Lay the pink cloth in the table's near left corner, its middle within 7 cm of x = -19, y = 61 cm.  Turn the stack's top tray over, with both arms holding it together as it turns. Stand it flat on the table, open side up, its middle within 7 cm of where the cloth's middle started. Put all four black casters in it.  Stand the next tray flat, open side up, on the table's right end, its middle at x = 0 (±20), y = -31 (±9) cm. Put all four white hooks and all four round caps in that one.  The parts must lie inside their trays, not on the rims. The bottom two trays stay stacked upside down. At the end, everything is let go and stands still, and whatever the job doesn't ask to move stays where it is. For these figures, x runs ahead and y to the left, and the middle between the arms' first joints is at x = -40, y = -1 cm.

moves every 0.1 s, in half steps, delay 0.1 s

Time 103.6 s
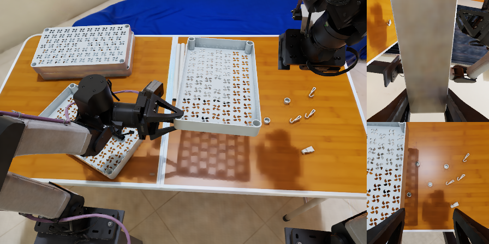C560 R552608349502593538600502491057 L492627327599503490504401516035

R458502520490506500500 L500496490537500489490
R467512509491506498500 L500488490536500490490
R472518503491504498500 L500488490532500492490
R472520503491504498500 L500490490529500492490
R473520504494502498500 L500492490528500494490
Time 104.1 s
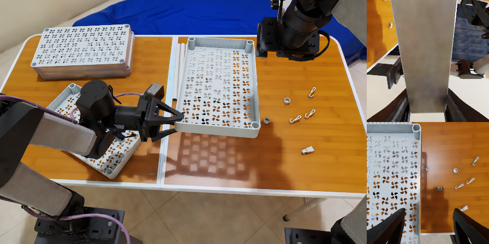C560 R543608356502594535599503489057 L492629328600501490502401512035

R479518501494502498500 L499494489525500494490
R483518496 L499496492524500496490
R485516496 L499494494521500496490
R485520496 L500494497515500497490
R484524498 L501494498511500499490
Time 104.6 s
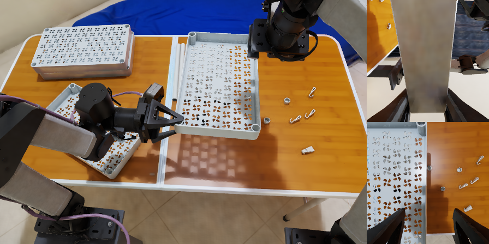C560 R541610357502594534599502488057 L492629326599500490501400504035

R483528499
R487526497
R490524497
R493522497
R495522496 L499504502494500501490
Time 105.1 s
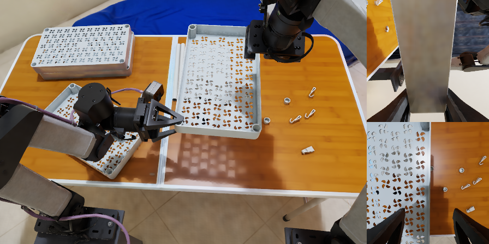C560 R539611357502594535599503488057 L492628326599500489500400498035

R494520495
R494520495
R495516496
R497512498
R500506500
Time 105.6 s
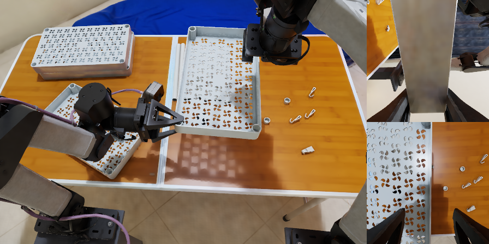C560 R538613356503594533599501488057 L492628326599500489500400500035

hold
hold
hold
hold
hold
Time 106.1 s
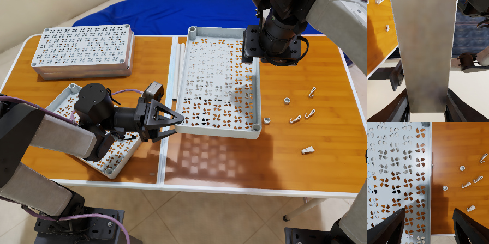C560 R538614356503594533599501488056 L492628326599499489499400500035

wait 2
R500518500493500502500
R500536500486500502500
R502552501480500502500
R502556501479500504500
R506548499482500503500
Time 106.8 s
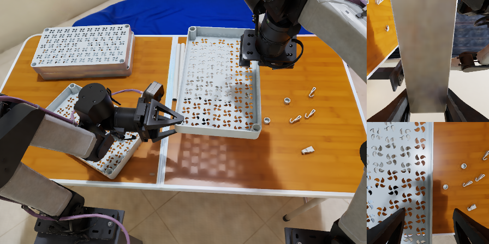C560 R538619357504596528599499488056 L492628326599499489499400500035

R506536499486500504500
R501526498489498507500
R501524498491498505500
R501522498491498505500
R503520500491498505500
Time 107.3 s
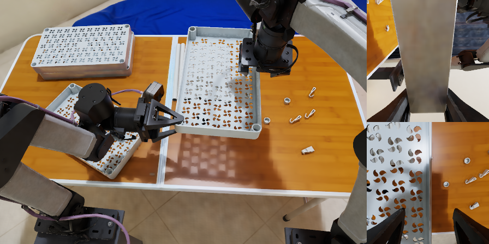C560 R539625357504598521599499486056 L492628326599499489499400500035

R502514497495498506500
R505510494501498508500
R501508493501498506460
R495494493502496504460
R493476499505498507463
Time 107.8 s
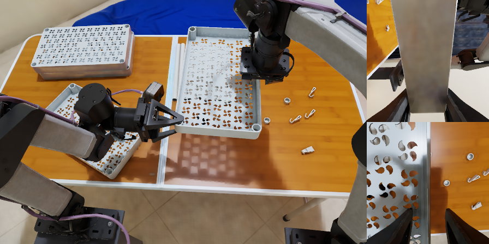C560 R539632357505598517599498486018 L492628326599500489500400500035

R496474499505498507483
R498474499505498507500
R498476499505500507500
R497476498505500507500
R497476498505500507500
R498476499505500507499
R498476499505500507499
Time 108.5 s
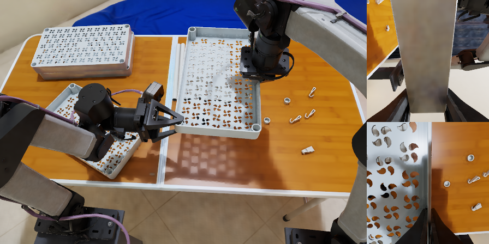C560 R539631357504598518599498487003 L492628326599499490499400500035

R498482499
R498488499 L502504501
R497494498 L502506501495500503490
R497496498 L502508501495500503490
R498496499 L500508500493500502490
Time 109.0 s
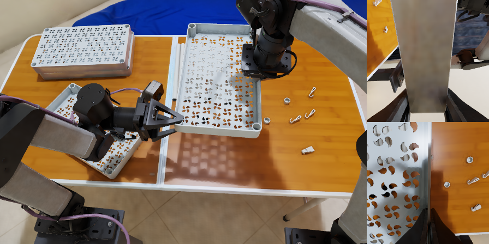C560 R539629357503598520599499488002 L492627326599499490498400497035

R498496499 L500508500493500502490
R498496499 L500506500493500502490
R497496498 L500506500493500502490
R498496499 L500506500493500502490
R498496499 L500506500493500502490
L500506500495500503490
R497496500 L500506500495500503490
R497496500 L500506500495500503490
R499496502 L498508499
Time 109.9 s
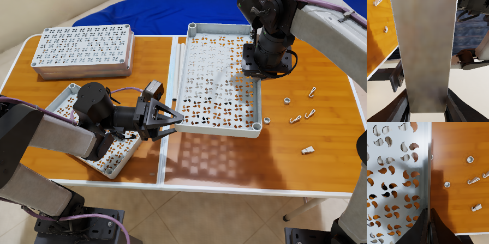C560 R539629357503598520599500488002 L492627326599499489499400498035

L500508500
L500508500
L500508500496500502538
L500506500496500502538
L500504500497500500532
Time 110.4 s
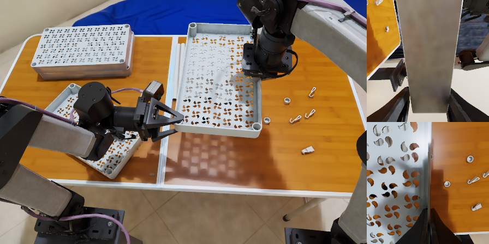C560 R539628356502598519599501486002 L492629326599501489501400503070

R501502506 L500492500505500497500
R502506504 L500488500509500495500
R502506504 L498488499509500495500
R502506504 L498488499508500496500
R513506503501504496499 L487490500507492495500
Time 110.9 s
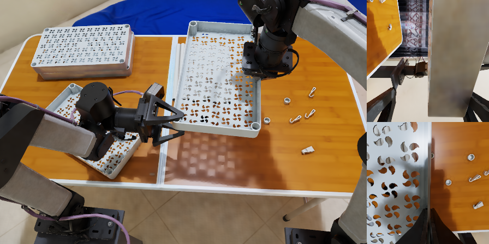C560 R539628356501598519599502486002 L492629326599501489501400502071

R523506500500510497499 L476492504505486497500
R549504496498526499499 L455492505504476498500
R570504492498538499499 L439488513504466498500
R587510500497550500499 L442488512504466498500
R587520510498556499499 L454494512500472500500
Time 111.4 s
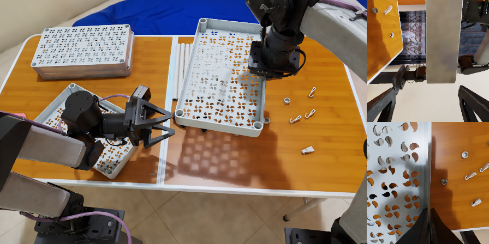C560 R544627356502598519597502476002 L485629326600500502500400499071

R575538524498558499499 L478504515490480503500
R567554535496558499499 L491510518485484506500
R562562544496558499499 L500520526473482512500
R560574553494558498499 L503526531463478517500
R562580557495558496499 L507528539458476520500
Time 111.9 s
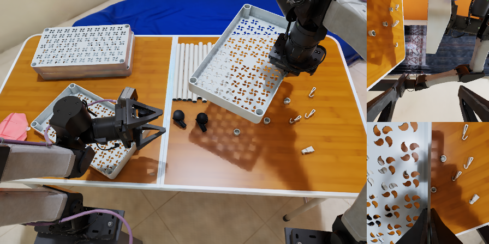C560 R559632361507598517581504442002 L481630329599504516503400507071

R561572561498558496499 L509534543454474525500
R563564563501560496499 L508542542452474528500
R564560564502560497499 L506544541451474533500
R565564560501560496499 L504544537456476536500
R568568556499560494499 L503542535458476540500
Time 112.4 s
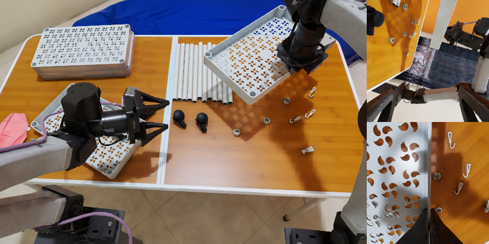C560 R569642372511598514556505417002 L483635337593524526515407534071

R567570554498560493499 L501542531459478542500
R568572552498560493499 L500546528459478544500
R569572548498560493499 L497550526460480547500
R572570542495558493499 L496550525460482550500
R562576529492550491499 L494546523464484551500
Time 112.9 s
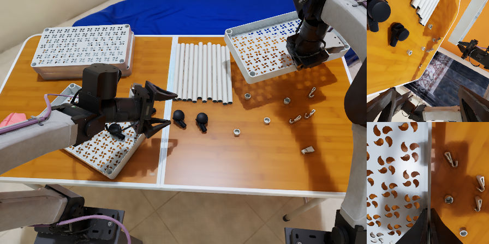C560 R578650383514598512528508404002 L485639343583549529529420553071

R552582516489540491499 L492544519466486552500
R535594497486526492499 L490544515469488555500
R525602492483516492499 L487544513468490556500
R519596492486508492499 L484542513469492557500
R520594491486506492499 L484540510471492559500
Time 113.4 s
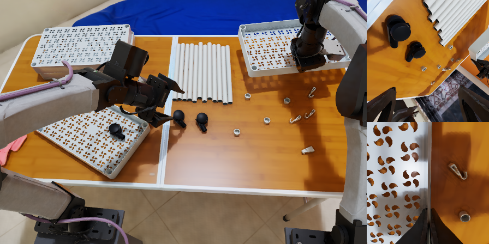C560 R583661388515598509509507401002 L488646351560577522546444569071

R520588485486504492499 L481540508473496560500
R520582485486504492499 L479538504474498561500
R520568485488504493499 L476536501476502562500
R520558485488504493499 L474532497478502559500
R519552482486504492499 L470524489481504549500
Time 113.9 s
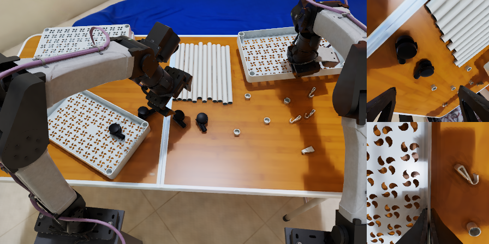C560 R583668388515599508509507401002 L490652357533593513559469574071

R519550479486504492499 L467520487481502543500
R519550479486504492499 L467516487483502540500
R519548479486504492499 L473514492484504539500
R519544479488504493499 L476512488484504536500
R517530482489504494499 L477512487484504536500
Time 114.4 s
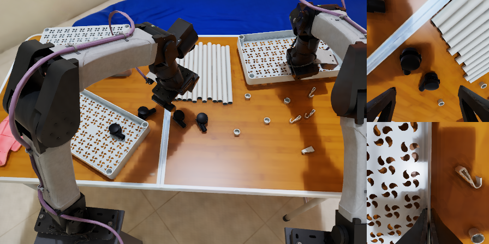C560 R583671387517598505509504400002 L489655360517598508564483575071

R512510492495502496499 L476510486484504536500
R506494499 L474508482486502527500
R506494502 L472504478488502521500
R506494502 L470500476489500517500
R506494502 L475498480490500515500
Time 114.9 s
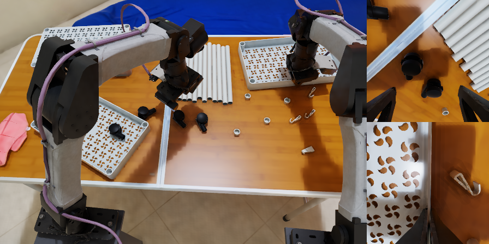C560 R584674386517598502508501400002 L489657360506600504567493574071

R506496502 L478498483492500514500
R506496502 L481498482493500512500
R504496501 L484500485493500509500
R503496502 L488500486494500508500
L492500491496500505500
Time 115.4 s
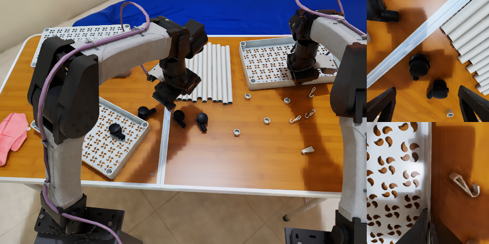C560 R585674386518598502508501400002 L487656359502600502567497574071

L497500495
hold
R496502499
R496502499
R496502499
R496502499
R496502499
R496502499500500500531 L500516500
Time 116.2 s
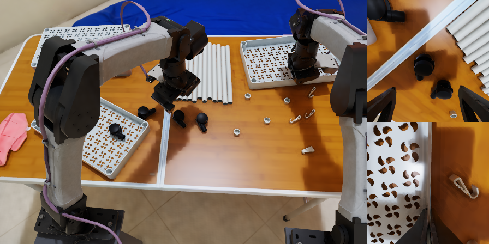C560 R586674386519598502507501400002 L486656358500600501567499574071

R496502499500500500531 L500532497500496500500
R496502499499500502521 L498560493497492500500
R494502495 L496582489497490500500
R492502494 L499580492497490500500
R492486494 L504570495500490500500
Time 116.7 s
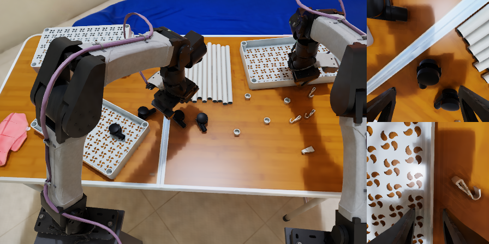C560 R586673387520598504507502400032 L484666355498600498565503576071

R492468494 L509554502502490497500
R492440494500498503500 L508538509507492495500
R493420492 L506526512507494495500
R494432488 L504516514505496494500
R490426484499494507500 L503512510504496495500
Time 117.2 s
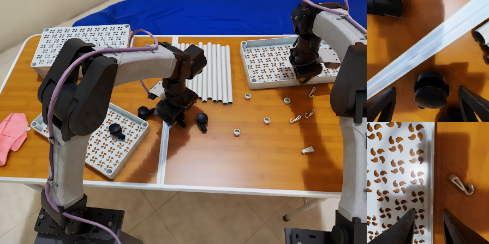C560 R586667387520598503507502400032 L486672356500600500563500577071

R485428478498490512500 L499512504
R473438463495478519508 L497510500
R464446458496468527508 L496508499
R457468448496464530509 L496508499
R451492446496464530505 L497508498
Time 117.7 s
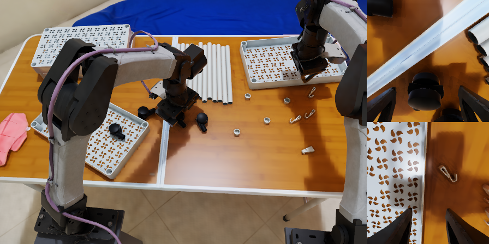C560 R582660381512599501517499401042 L486673357501600501563499577071

R452516449500470526500 L498504499
R450530457504476521500
R448532469509480517500
R447526486513482516500
R450514501516484515500
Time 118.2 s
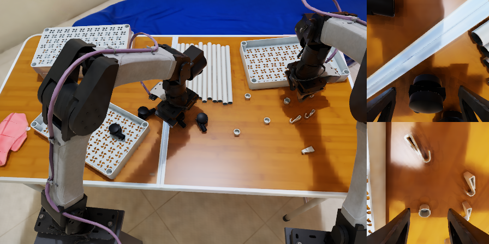C560 R577669369502600495528495404044 L486674356501600501563498578071

R463510508514488511500
R475508508511492509500
R482508506507494508500
R483508502504494508500
R484510498501494506500
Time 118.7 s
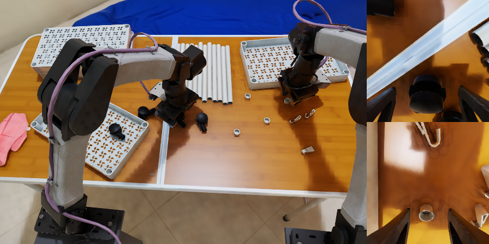C560 R574673370500600499531499405044 L486674356501600501562498578071

R483514492498494506500
R491514493499494504500
R497514495499496504500
R498512496500498503500
R498510496
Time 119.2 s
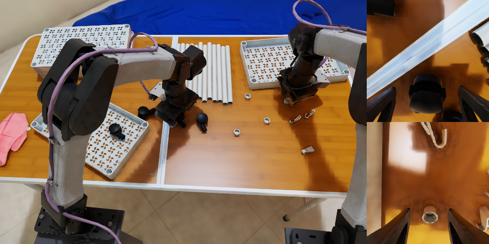C560 R574674371500600501531501405044 L486674356501600501562498578071

R495510493
R495510491
R495508491
R496508489
R496506492
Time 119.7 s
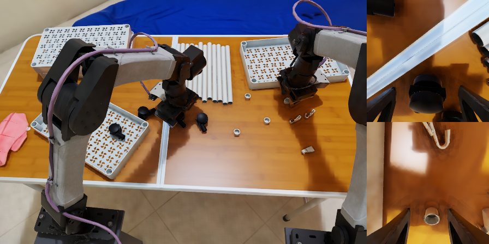C560 R574674370500600501531501405044 L486674356501600501562498578071

R497504495
R496500499
hold
hold
hold
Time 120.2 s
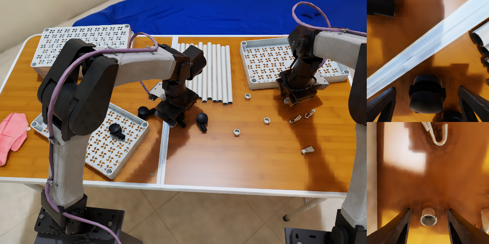C560 R573675370499600501532501405044 L486674356501600501562498578071

hold
hold
R500498500500500500460 L500500500499500502460
R500498500500500500460 L500500500499500502460
R500498500500500500478 L500500500500500500460
